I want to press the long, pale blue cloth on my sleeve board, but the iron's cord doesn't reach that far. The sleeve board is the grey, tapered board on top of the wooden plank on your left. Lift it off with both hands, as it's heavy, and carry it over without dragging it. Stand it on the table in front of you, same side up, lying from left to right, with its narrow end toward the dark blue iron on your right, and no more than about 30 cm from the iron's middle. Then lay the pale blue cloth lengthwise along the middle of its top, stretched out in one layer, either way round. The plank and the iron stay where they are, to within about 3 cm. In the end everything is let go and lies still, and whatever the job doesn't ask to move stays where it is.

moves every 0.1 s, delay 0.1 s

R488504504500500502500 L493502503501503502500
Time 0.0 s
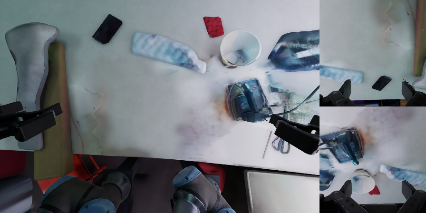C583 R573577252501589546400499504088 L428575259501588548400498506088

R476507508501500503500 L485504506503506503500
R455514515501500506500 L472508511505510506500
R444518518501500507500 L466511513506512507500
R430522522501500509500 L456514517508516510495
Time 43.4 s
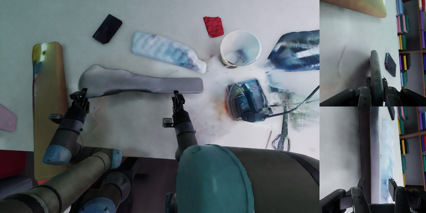C583 R515655282486547587508413549046 L405648286493549587509414550020

R505459493489503500500 L500513493
R509457506486504500500 L499519490
R512462513483504500500 L499521490
R519480524481504500500 L499522490
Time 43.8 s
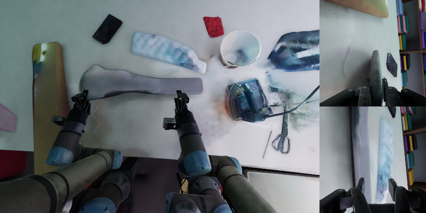C583 R518642282490561578511422562046 L405653284493548587509413549022

R524492529481505500500 L500523490499501500479
R527505533481505499500 L500522492499501500477
R527505533482505499500 L500523493499501500476
R526506534482504500500 L501520494498500500475
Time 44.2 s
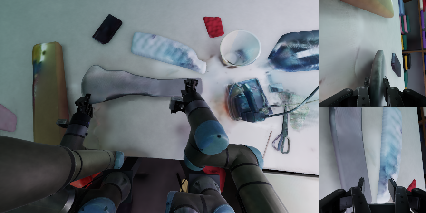C583 R526640293494578562514439578046 L404659281493548587509413548028

R527507533481505500500 L502518495498500500473
R526507533481505500500 L503515497499500500470
R527506533481505500500 L503515497499501500470
R526507533482505500500 L503510498499501500524
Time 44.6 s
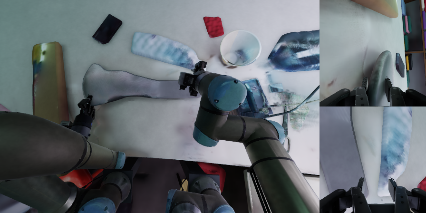C583 R536642304497590543519458589046 L404664279492548587509413549034

R527507533481505500500 L502505499498501500523
R525508532482504500500 L502503500499501500522
R526508532482504500500 L502501500499500500519
R522510529484504500500 L492500498500500500507
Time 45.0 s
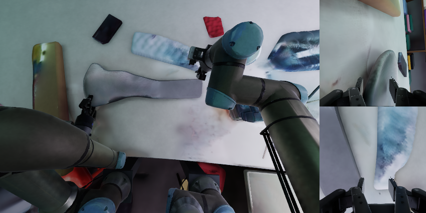C583 R544644316499598522524479595046 L405665279493549587509414550056

R521512527485504500500 L483500496
R517515522488503500500 L474499494
R515517520490502500500 L473498494
R512518517492502500500 L473492494499501500500
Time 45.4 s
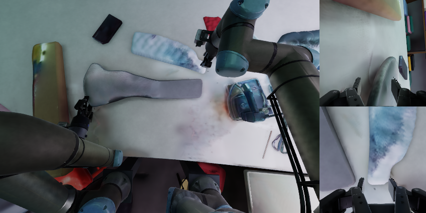C583 R551649325500600506528494596046 L397665277492550587509414550056

R511517516493502500500 L475486495
R507512509496502500500 L485468497496501500500
R504506504 L494457499493501500500
R501502499 L507448508489503500500
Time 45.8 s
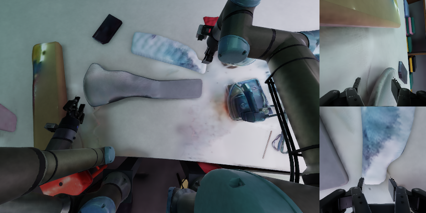C583 R553653329500600500530500595046 L391656276493554584510417554056

L513451515487503501500
L527467535486504501500
L537484548485504501500
L545499559483504500500
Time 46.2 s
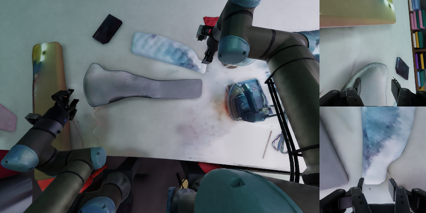C583 R553653329500600500530500595046 L398644286496568573513428568056

L546499558483504501500
L546499558483504501495
L546500558483504501495
L545501558483504500494
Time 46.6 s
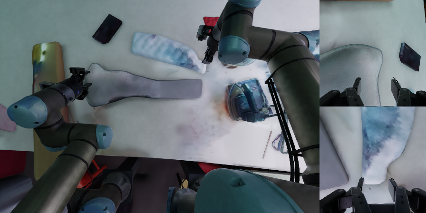C583 R553653329500600500530500595046 L414644307498582557517444581051

L546501558483504501500
L546501557483504501500
L547501558483504501500
L545501557483503500500
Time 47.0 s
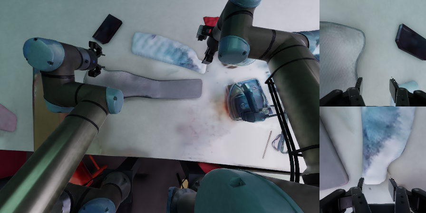C583 R553653329500600500530500595046 L430644327499592538522463590050

L546501558483504500500
L545502556483503500495
L544505554484504501495
L541509548486503501495
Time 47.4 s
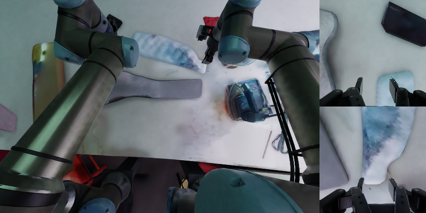C583 R553653329500600500530500595046 L446644348500598518525483595045

L539513544487503500500
L535518538489502500500
L533521535491502500500
L526520527493502500500
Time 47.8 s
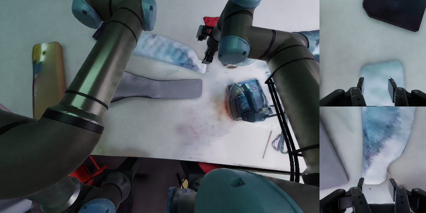C583 R553653329500600500530500595046 L458649362499600504528496596045

L522517522495501500500
L512510511497501500500
L507506505
L501502500
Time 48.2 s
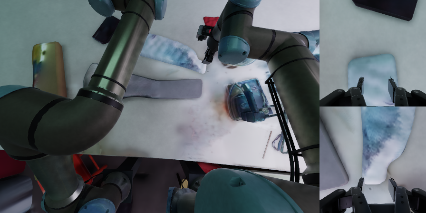C583 R553653329500600500530500595046 L463652368499600499530501595045

hold
L501502500
L501502500
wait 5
R497510504500499500492 L502510504500500500493
R495519508500499500492 L504519507500499500493
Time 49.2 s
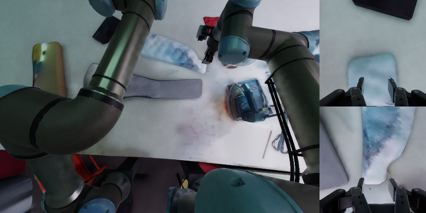C583 R553653329500600500530500595046 L464653368499600499530501595045

R492529511500499500487 L506529510500499500488
R492531511500500500495 L506531509500499500495
R494530507500500500495 L504529506500500500495
R497526504 L502525503
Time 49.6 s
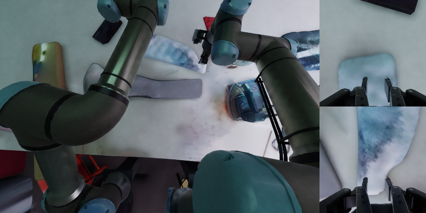C583 R551665332500600499529501596033 L466665371499600499529501596033

R499518501 L500518501
R499514501 L500515500
R499506501 L500507500
R499503500 L500504500
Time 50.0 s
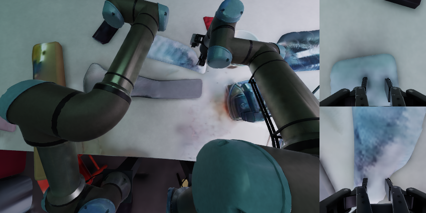C583 R551670333500600500529500596033 L466669371500600500529501596033

L499502499
hold
hold
hold
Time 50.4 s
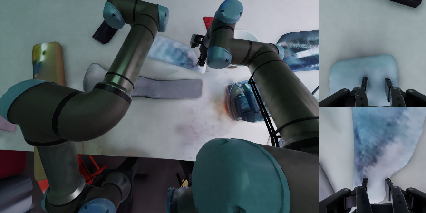C583 R551670333500600500529500596033 L466670371500600499529501596033

R499500500500500500466 L500498500500500500467
R499499500500500500466 L500497500500500500467
R499499500500500500468 L500497500500500500469
R500500500500500500482 L500498500500500500480
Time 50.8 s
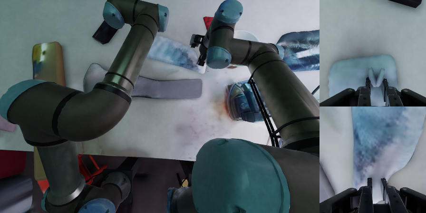C583 R551670333500600499529501596016 L466670371499600499529501596021

R500499501501500500484 L500498500500500500480
R500499501501500500484 L500498500500500500480
R500499500500500500484 L500498500
L500498500
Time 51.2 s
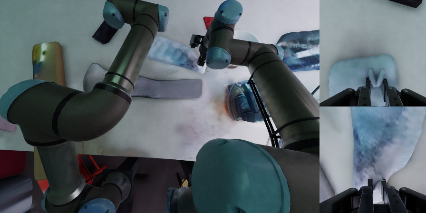C583 R551670333500600500529500596016 L466670371499600499529501596021

hold
hold
hold
hold
